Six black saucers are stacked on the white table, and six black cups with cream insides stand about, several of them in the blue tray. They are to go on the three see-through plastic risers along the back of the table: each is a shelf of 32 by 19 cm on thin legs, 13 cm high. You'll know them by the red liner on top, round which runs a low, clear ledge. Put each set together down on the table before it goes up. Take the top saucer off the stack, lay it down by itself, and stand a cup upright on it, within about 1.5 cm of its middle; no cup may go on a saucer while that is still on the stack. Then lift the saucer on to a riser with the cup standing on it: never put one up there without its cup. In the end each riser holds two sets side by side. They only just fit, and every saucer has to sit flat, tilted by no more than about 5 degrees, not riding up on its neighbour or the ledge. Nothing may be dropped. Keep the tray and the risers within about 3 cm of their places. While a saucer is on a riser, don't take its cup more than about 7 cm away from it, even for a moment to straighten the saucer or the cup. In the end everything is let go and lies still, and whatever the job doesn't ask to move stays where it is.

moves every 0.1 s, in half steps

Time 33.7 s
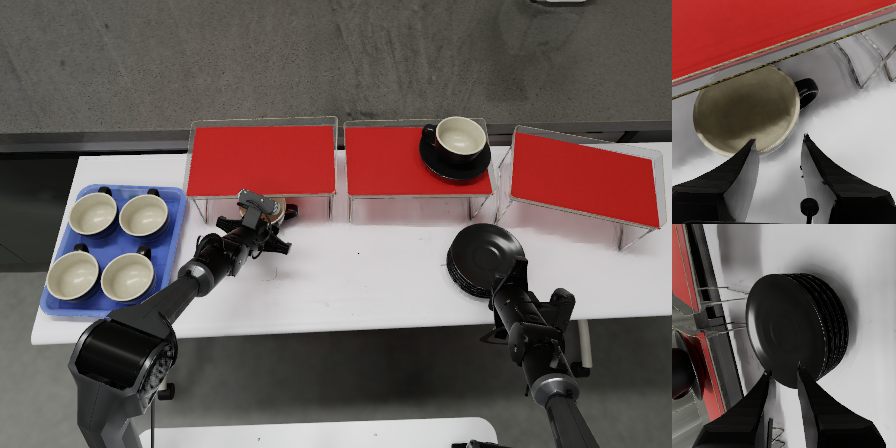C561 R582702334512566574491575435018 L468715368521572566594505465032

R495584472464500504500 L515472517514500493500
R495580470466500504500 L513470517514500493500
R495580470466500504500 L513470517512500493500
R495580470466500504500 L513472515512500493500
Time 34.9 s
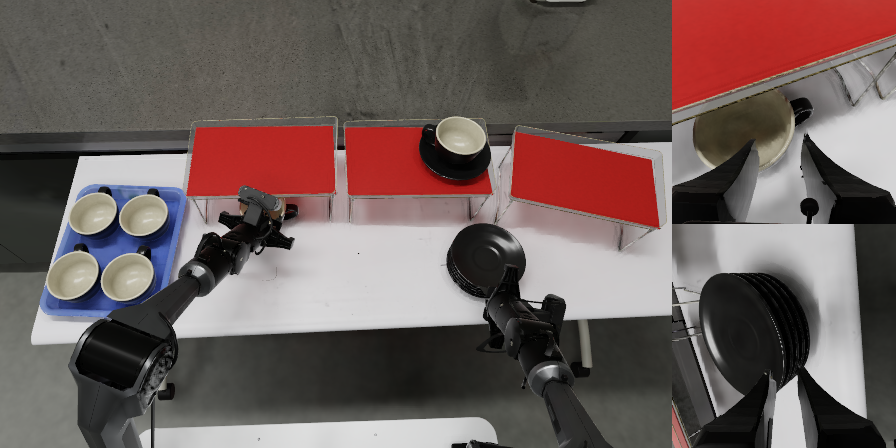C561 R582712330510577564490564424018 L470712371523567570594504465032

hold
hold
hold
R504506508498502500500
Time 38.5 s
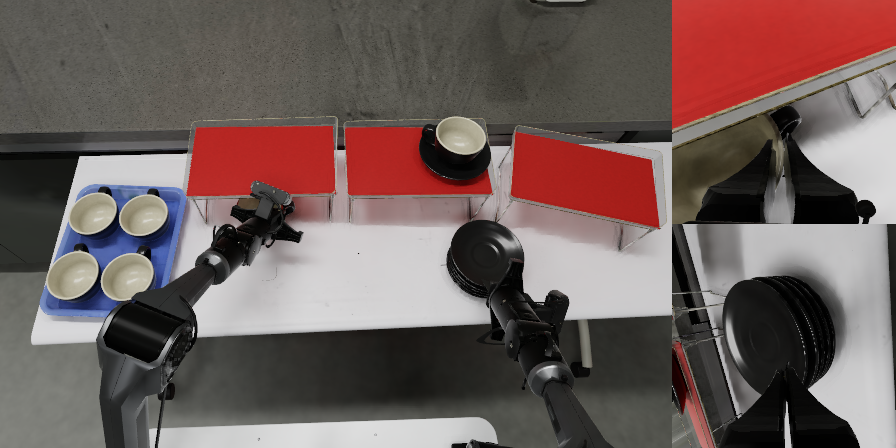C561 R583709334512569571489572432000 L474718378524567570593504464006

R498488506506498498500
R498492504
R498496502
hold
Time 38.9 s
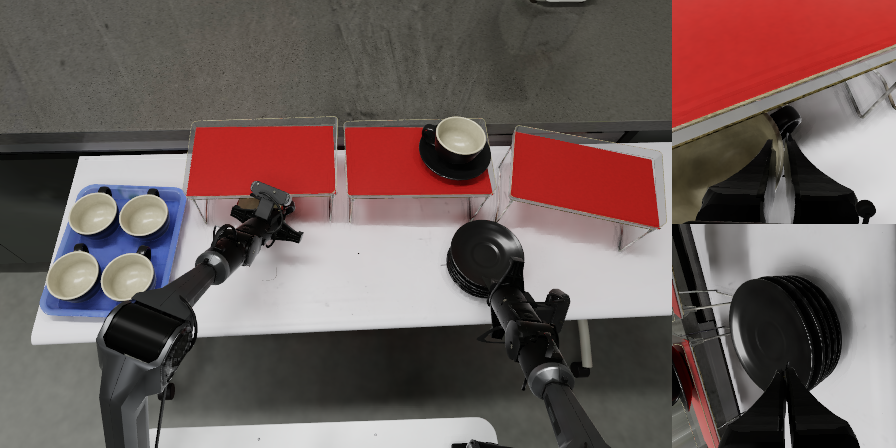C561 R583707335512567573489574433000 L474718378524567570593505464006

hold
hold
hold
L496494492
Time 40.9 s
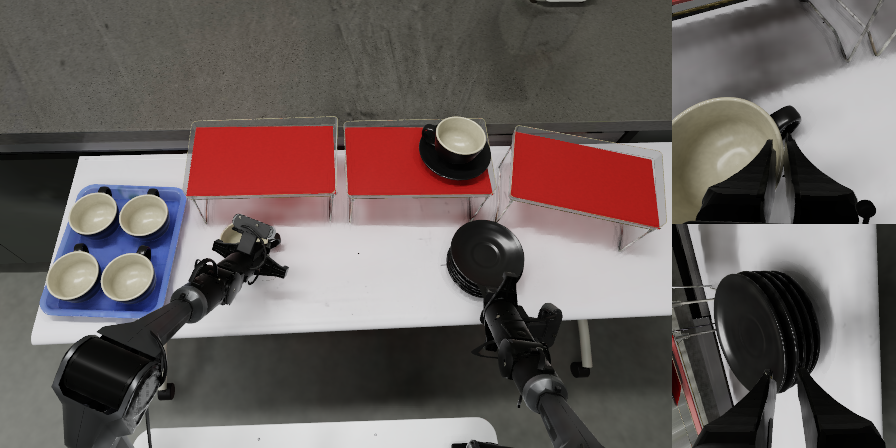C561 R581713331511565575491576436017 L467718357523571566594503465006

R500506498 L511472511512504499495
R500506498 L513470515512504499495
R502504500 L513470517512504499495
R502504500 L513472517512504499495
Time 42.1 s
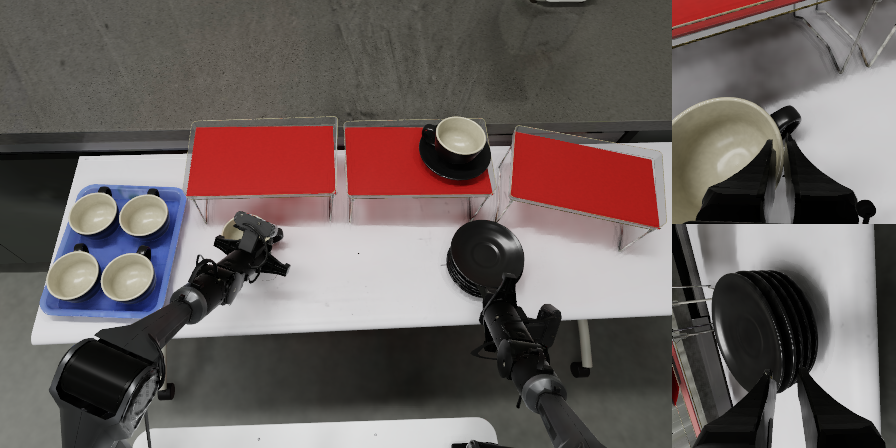C561 R581714331511565575491576436017 L469715358525568569593504463006

hold
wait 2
R502502508
R503506516
R505508522498500500500
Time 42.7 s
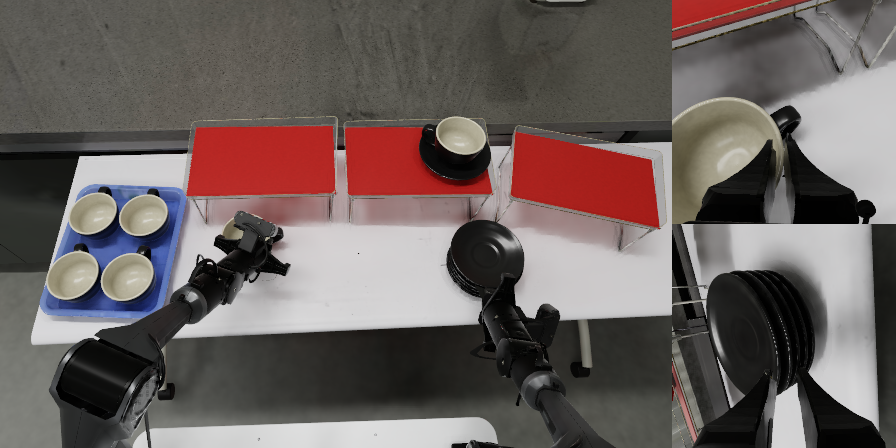C561 R581716331511566574491575434017 L469715358525568569593504463006

R505506524498500500500
R505502520
R503500516
R503498514500500500500
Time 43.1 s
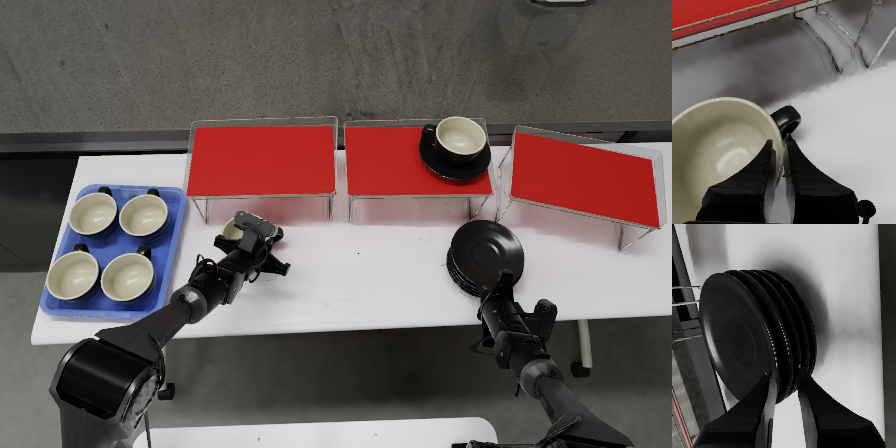C561 R582717334511568573490574433017 L469714358525568569593504463006

R503496514
R503496514
R503498512500500498500
R504496510
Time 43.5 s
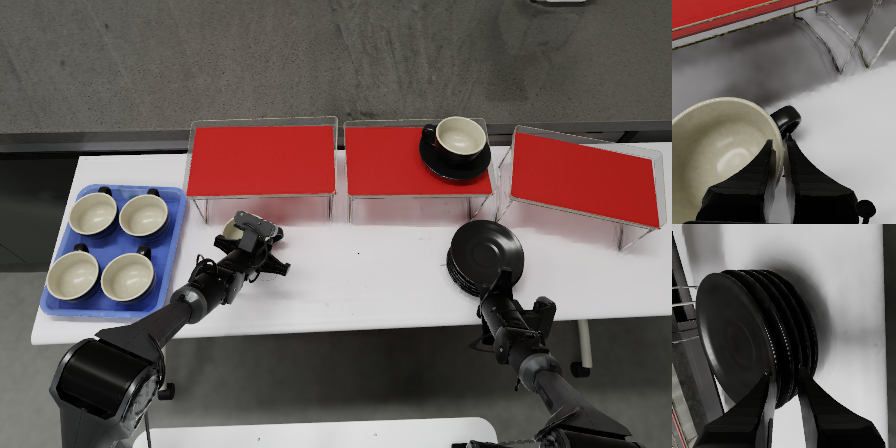C561 R582719335511569572490573432017 L469714358525568569593504463006

R503494512
R503494512500500500500
R501494512
R501494512
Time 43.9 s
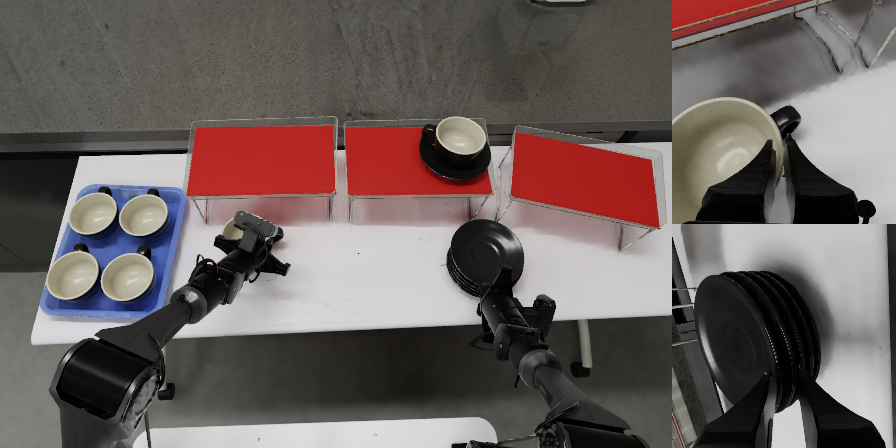C561 R582719336511569572490573432017 L469714358525568569593504463006

R502494510
R502494510
R502496510
R502496510
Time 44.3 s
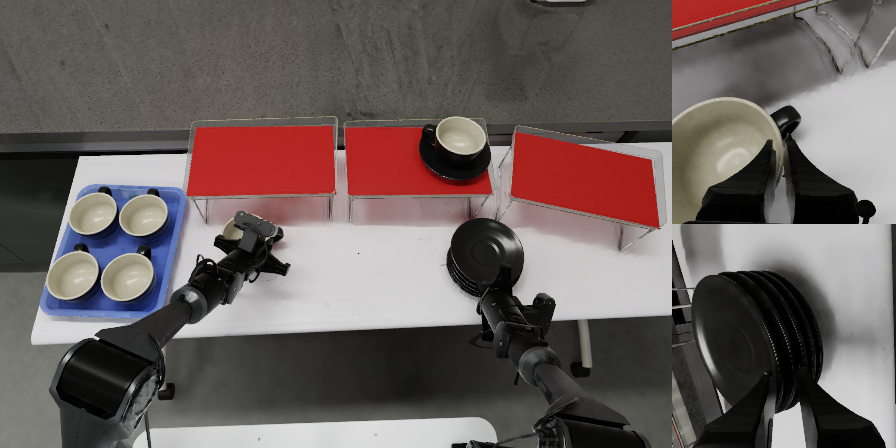C561 R582719337511569571490572432017 L469714358525568569593504463006

R502494508
R502492506
R502492506
R502492506
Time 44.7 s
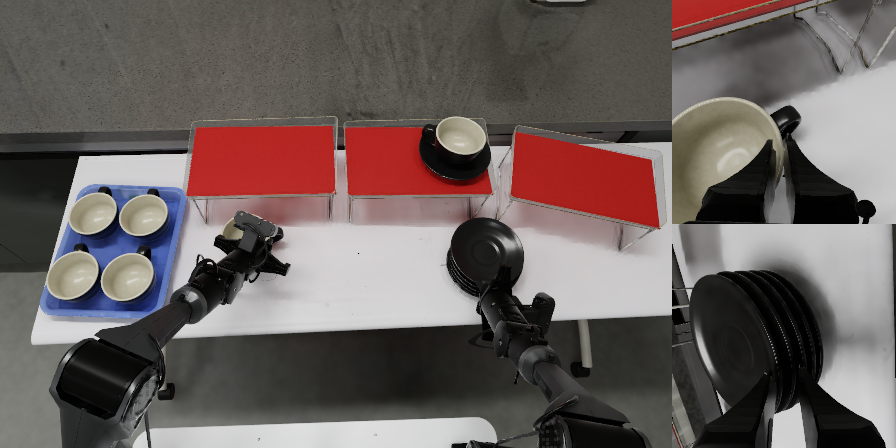C561 R582719337511569571490572431017 L469714358525568569593504463006

R502492506
R502492506
R502494504
R502496502
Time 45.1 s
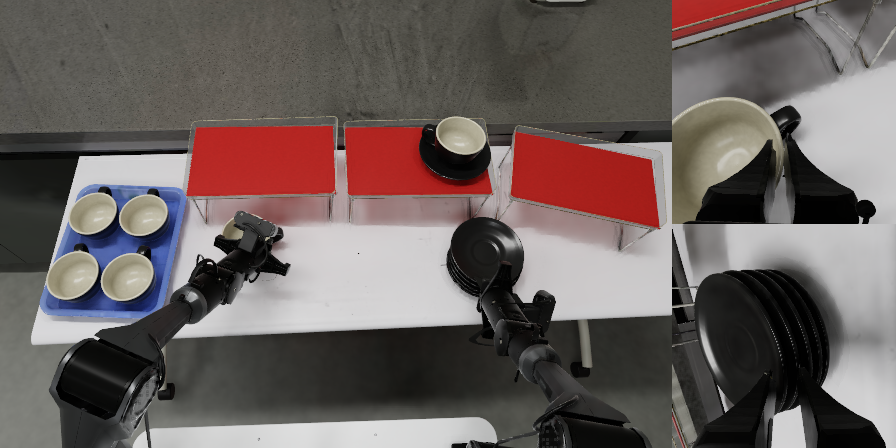C561 R582719338511569572491573432017 L469714358525568569593504463006

hold
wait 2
R500500498498500500493
R500502496498500500493
R500502496498500500494
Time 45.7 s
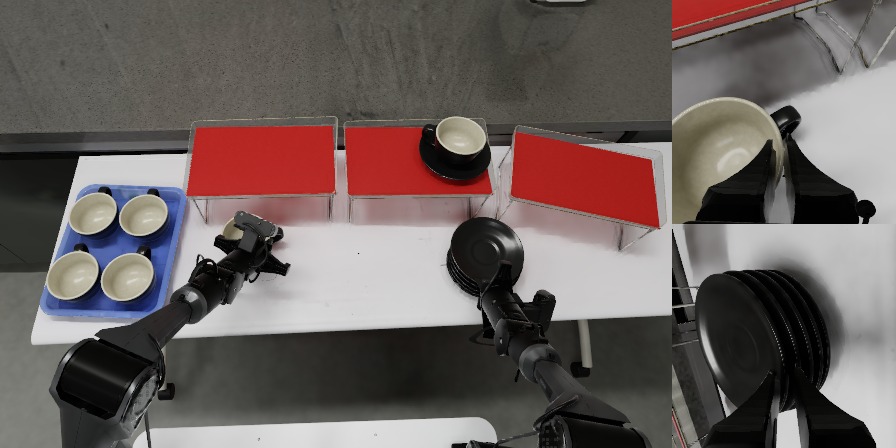C561 R582719338511569572491573432010 L469714358525568569593504463006

hold
hold
hold
hold
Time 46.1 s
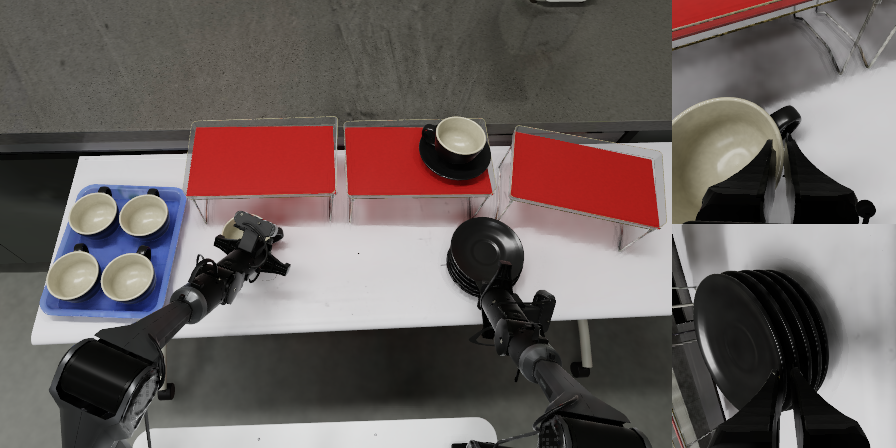C561 R582719338511569571491572432007 L469714358525568569593504463006

hold
hold
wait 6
R498498494
R499498488
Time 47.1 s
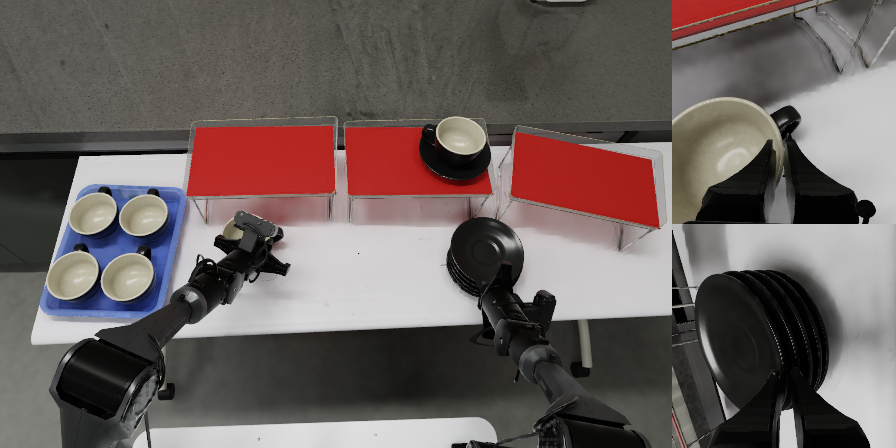C561 R582718337511569572491573432007 L469714358525568569593504463006

R497498484
R497500482
R499502488
R498504492
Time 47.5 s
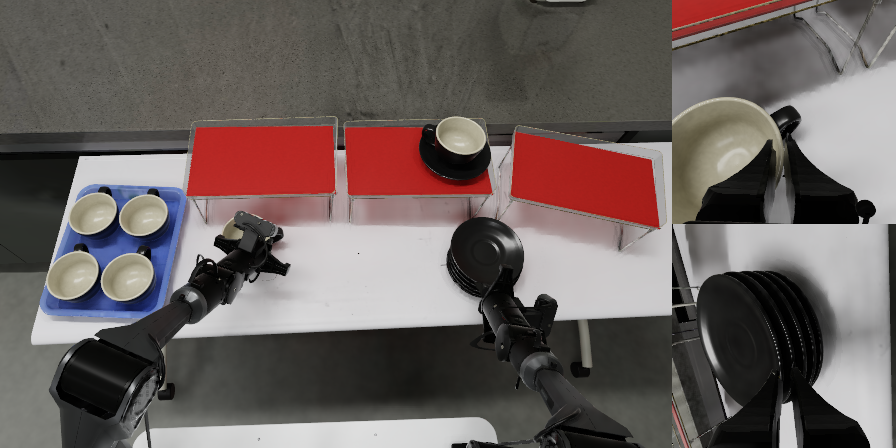C561 R582717335511569572491573432007 L469714358525568569593504463006

R498504496500500500511
R498504496500500500511
R498504498500500500506
hold
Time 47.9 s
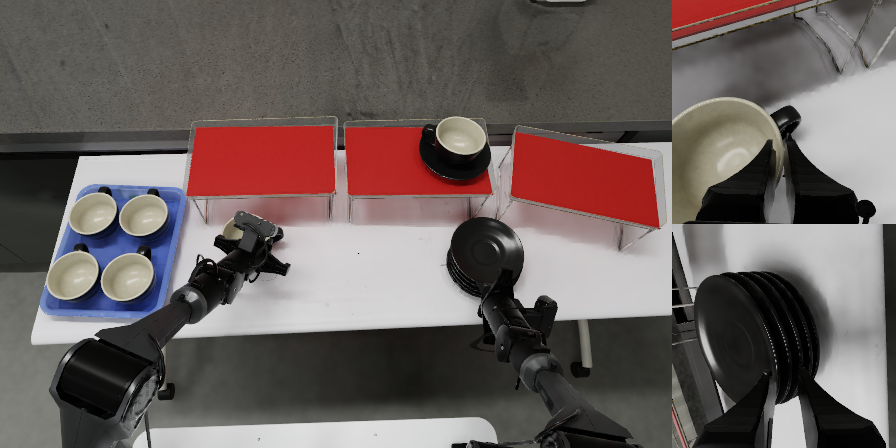C561 R582718335511569572490572432018 L469714358525568569593504463006

hold
hold
R500502506
R500504508
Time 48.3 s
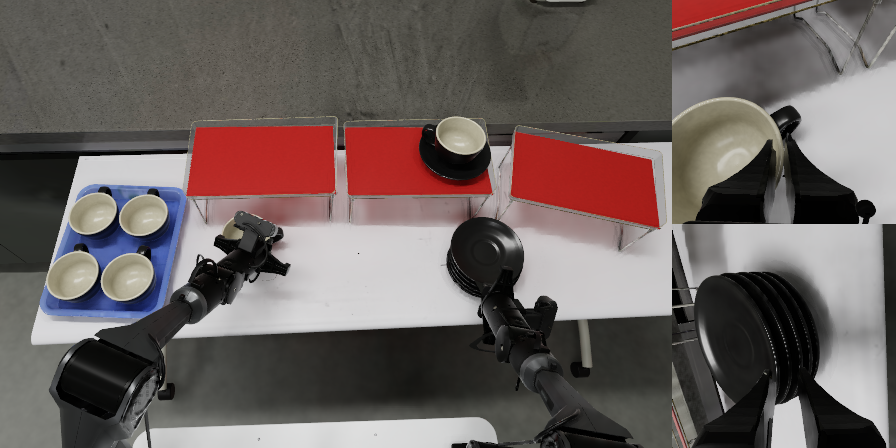C561 R582718335512569572490573432018 L469714358525568569593504463006

R500506510498500500500
R500508510
R500504510
R500500510
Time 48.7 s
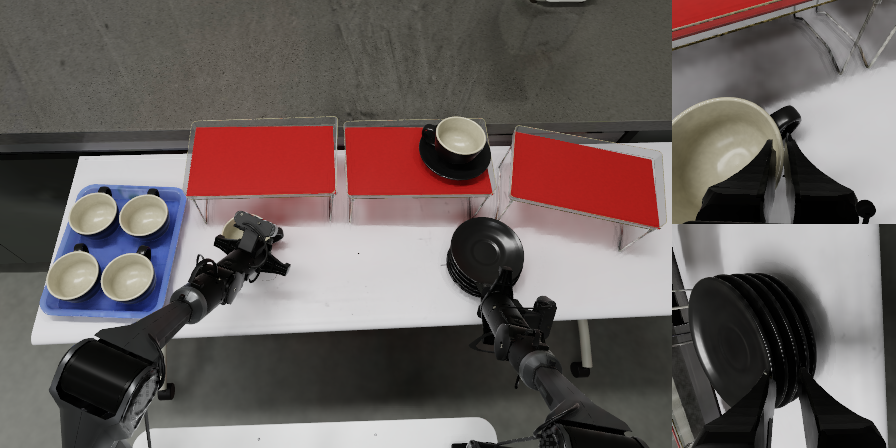C561 R583719335512570571490572431018 L469714358525568569593504463006

R500498510
R500498510
R500496510
R500496508
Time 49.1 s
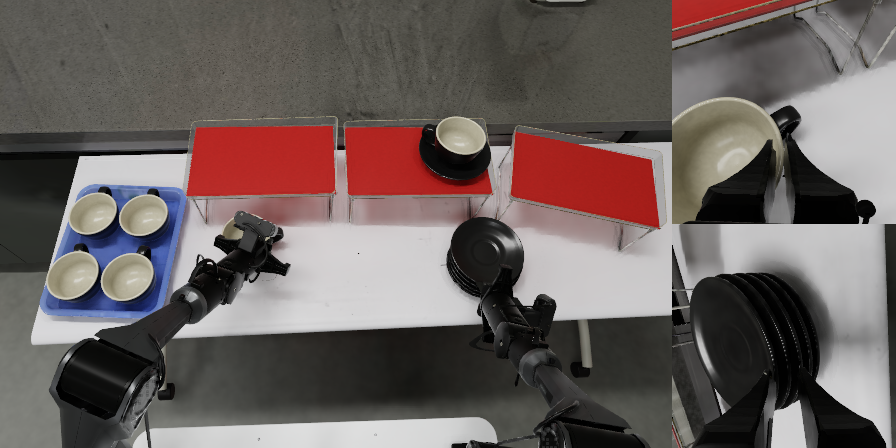C561 R583719336512569571490572431018 L469714358525568569593504463006

R500498504
hold
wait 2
R500478500496500502495
R500456500492500502495
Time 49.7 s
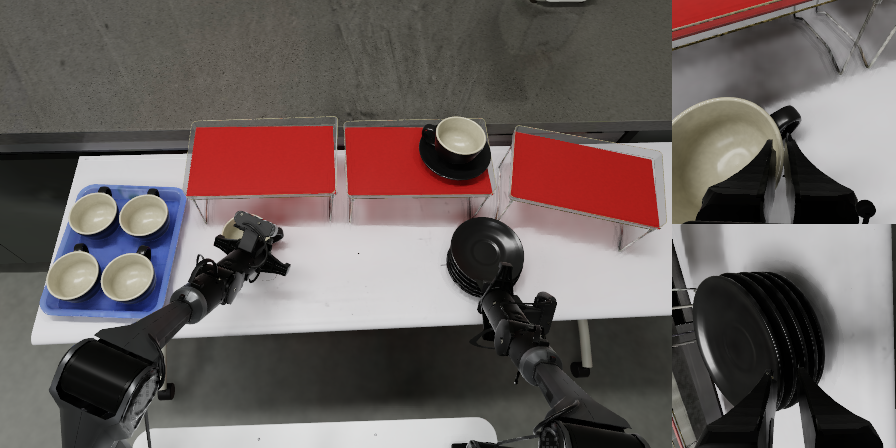C561 R582717337511570571490571431015 L469714358525568569593504463006

R505444528490500502494
R511442553490500502500
R517458571492500500500
R518478573490502500500
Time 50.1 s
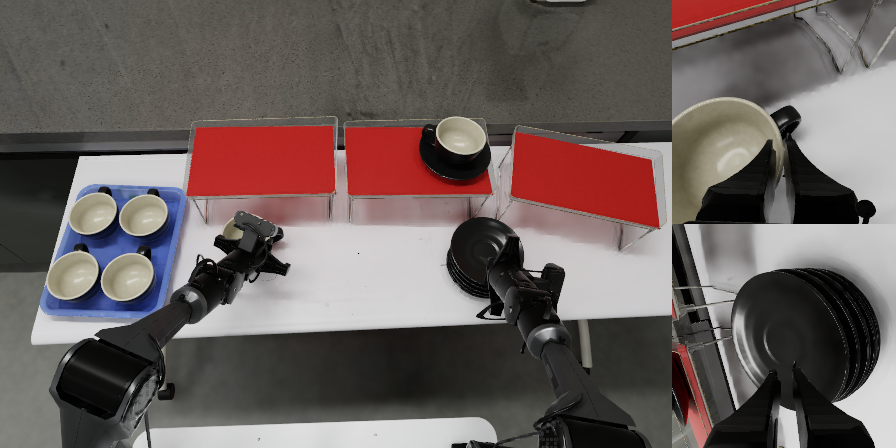C561 R584708347510572569490569429010 L469714358525568569593504463006

R517492559492502500500
R517494561492502500500
R519494567494502500500
R517492561
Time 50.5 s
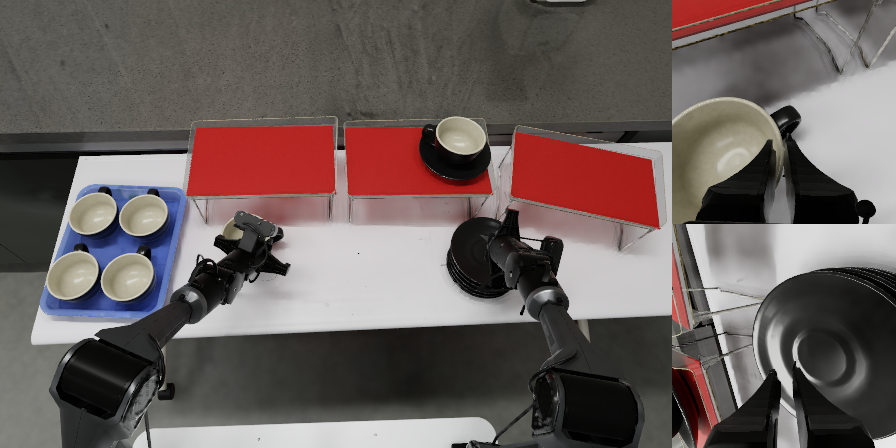C561 R586708360510574566490567426010 L469714358525568569593504463006

R519494561496502500495
R521496563494502500495
R519494553
R518494539496502500496
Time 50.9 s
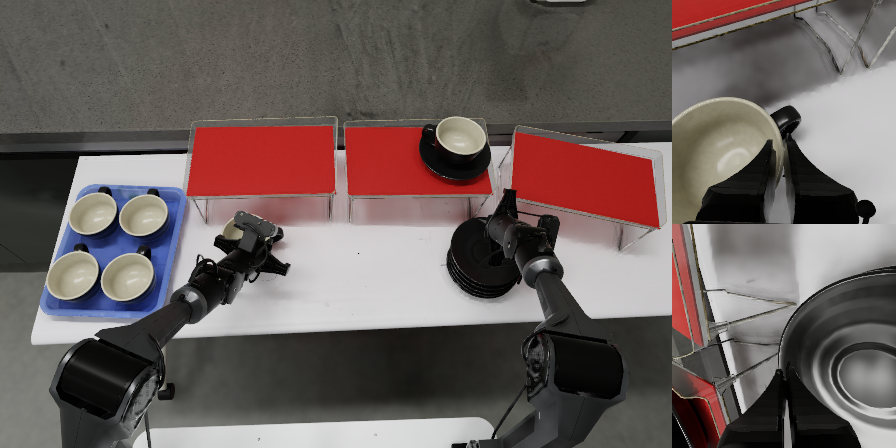C561 R588710371510576564489564424000 L469714358525568569593504463006

R517496531
R515498527
R513498525
R511490513
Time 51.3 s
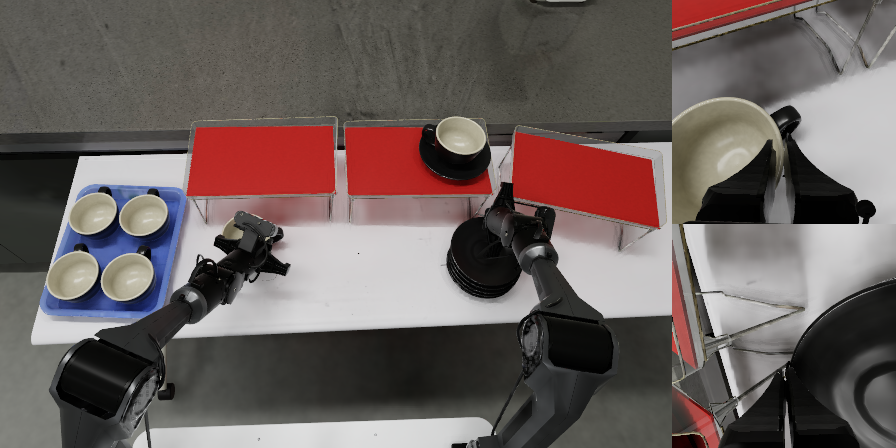C561 R589714377510578562489563423000 L469714358525568569593504463006

R512486509
R512484509
R511482511
R510480506
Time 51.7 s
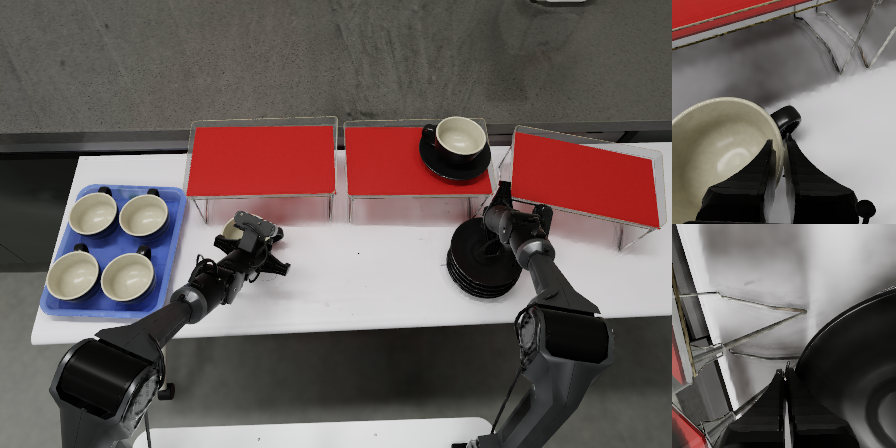C561 R589717379510578561489562422000 L469714358525568569593504463006

R510480506
R510480506502502500500
R512482509
R510480506
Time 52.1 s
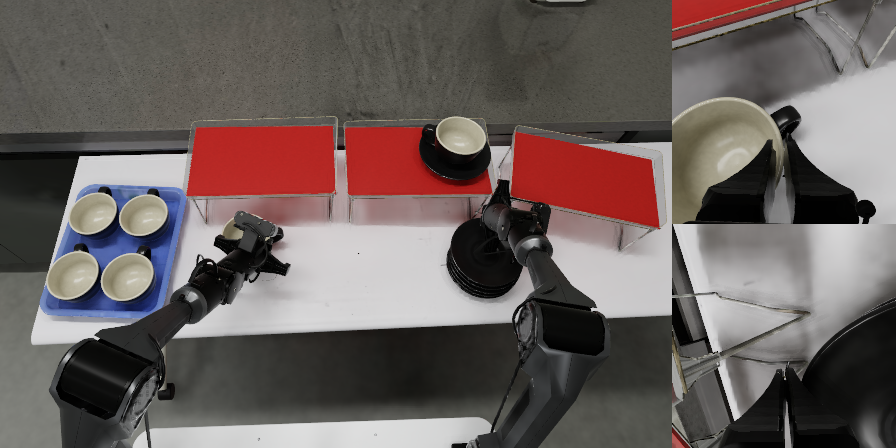C561 R589718381510579561489562422000 L469714358525568569593504463006

R510476500
R508472496
R508472494
R508472494
R508472494
R508474492
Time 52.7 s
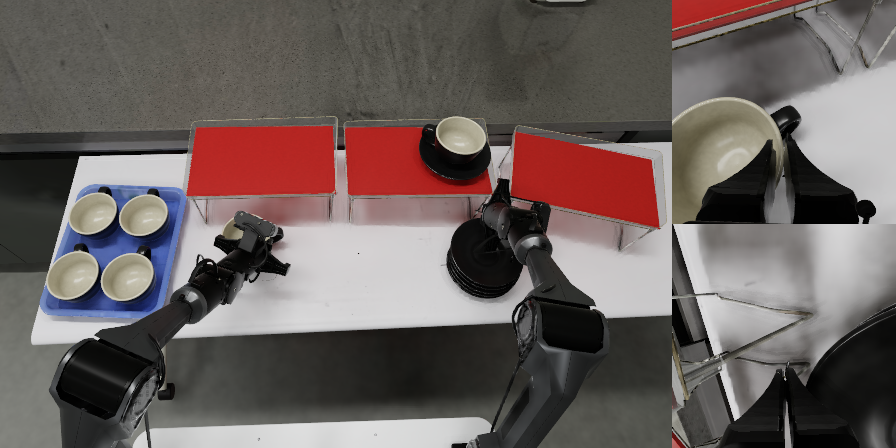C561 R590719381510579561489562422000 L469714358525568569593504463006

R508474494
R504476496
R502484498
R500490500
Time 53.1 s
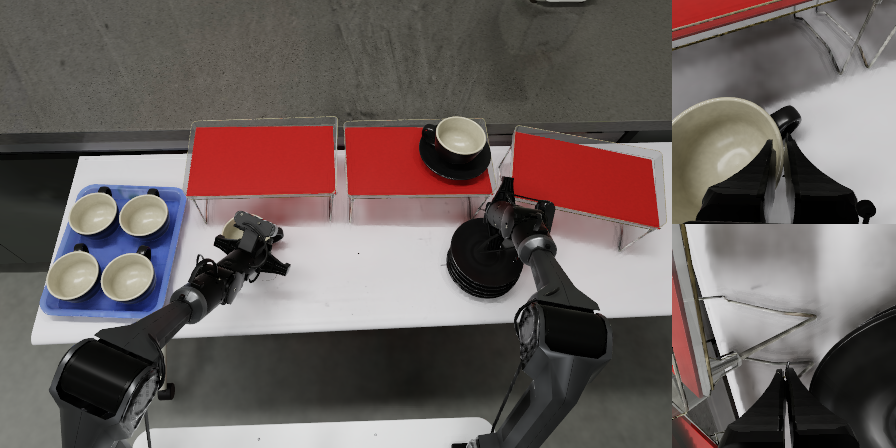C561 R590716381510578562489563423000 L469714358525568569593504463006

hold
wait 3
R498504494
R499510486
R497514482
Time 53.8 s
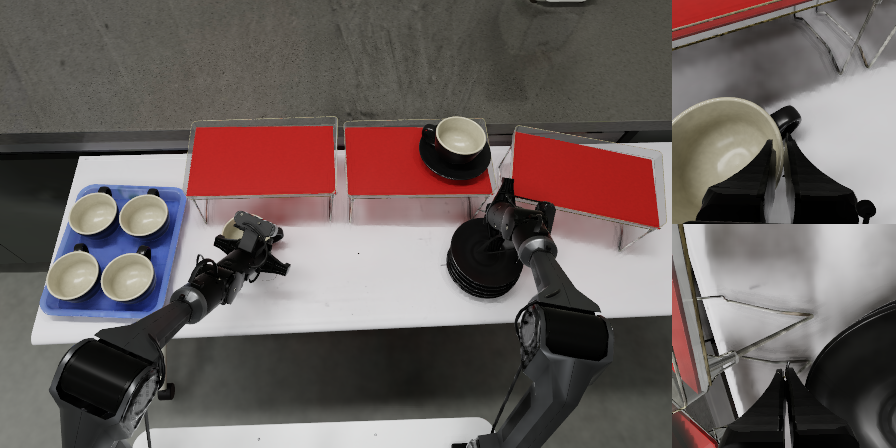C561 R590716380510578562489562423000 L469714358525568569593504463006

R497516482
R499514484
R499512484
R497514484
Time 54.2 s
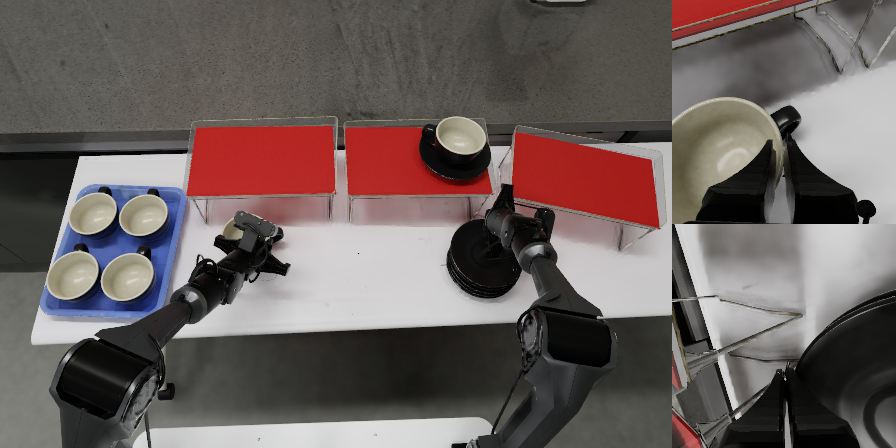C561 R590717377510578562489563423000 L469714358525568569593504463006

R497516482498500500500
R499516486
R498514492
R498514494
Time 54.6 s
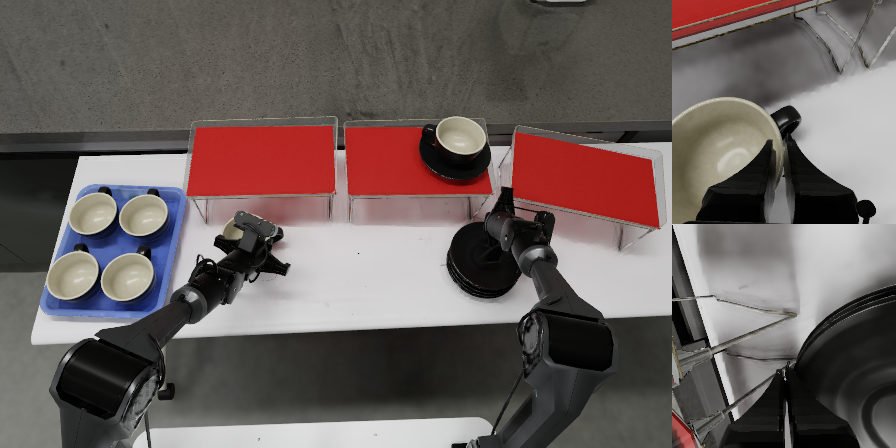C561 R590717376510578562489563423000 L469714358525568569593504463006

R498514496
R498492496
R500472496
R495452478500500500514
R492438464502500498506
R487450441504498498500
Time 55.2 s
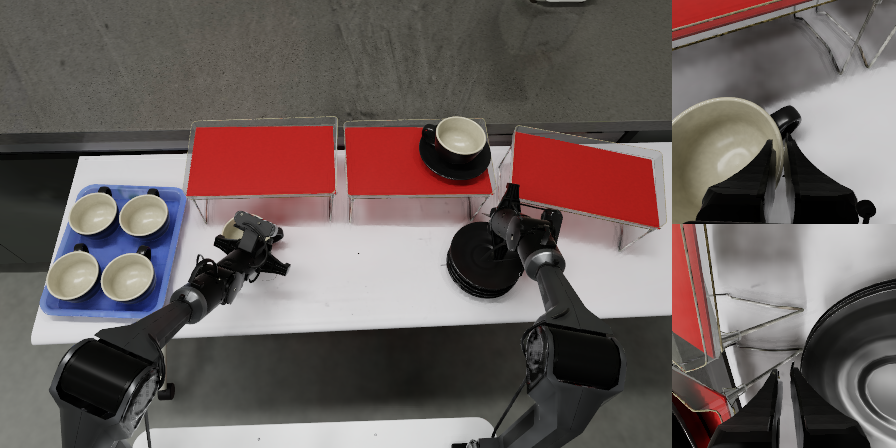C561 R589708372511577564489564424005 L469714358525568569593504463006

R482474423
R480490419500498500505
R480498421500498500508
R478500421502498498506
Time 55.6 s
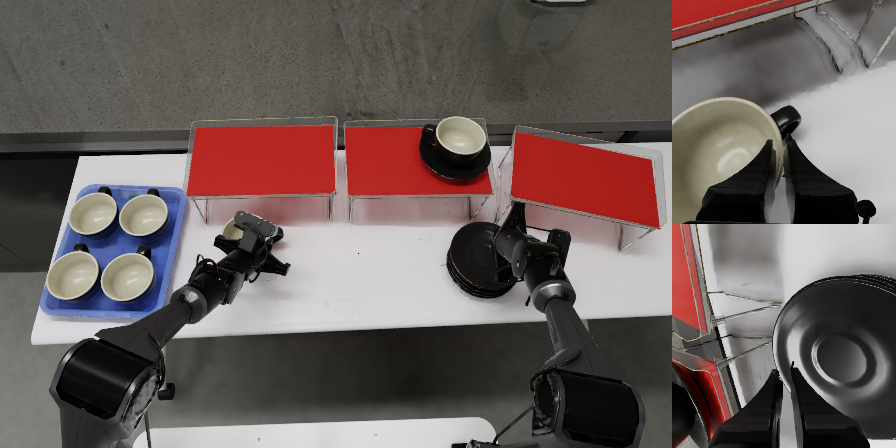C561 R587704357511576564489565425008 L469714358525568569593504463006

R478504425504496498500
R480506425508498498500
R482510425510496498500
R482512427510498498500
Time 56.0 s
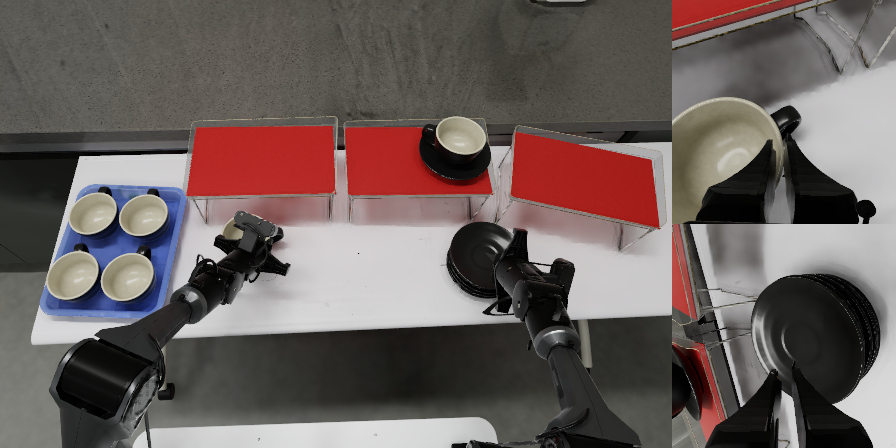C561 R584702343511572568490569428009 L469714358525568569593504463006

R482514427514498497500
R483516429518498497500
R485518435518498497500
R488518457514498497500
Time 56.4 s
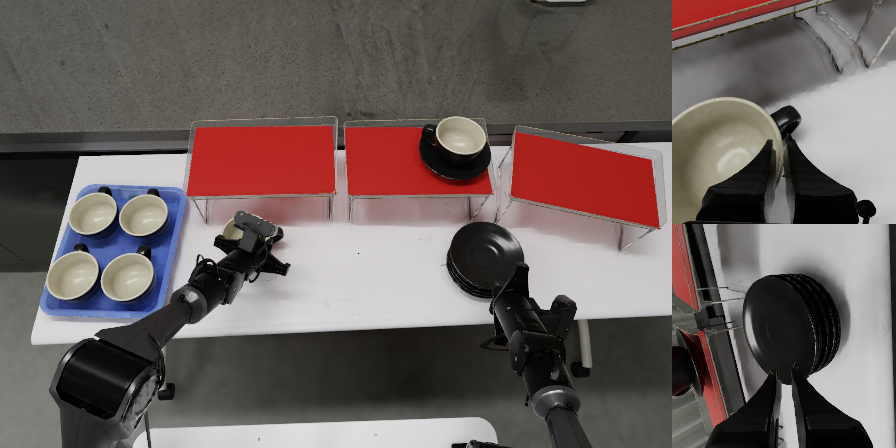C561 R582702330512564576490577437009 L469714358525568569593504463006

R491530476508498498507
R493540486504498498507
R494544490
R494542492500498498500
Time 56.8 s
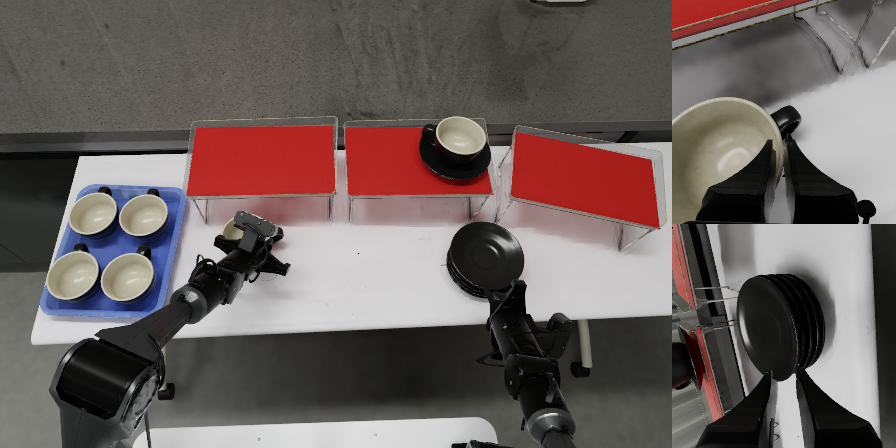C561 R581705325513561579491580440015 L469714358525568569593504463006

R494532498
R496528506
R497528514494498500500
R499532518492498502500
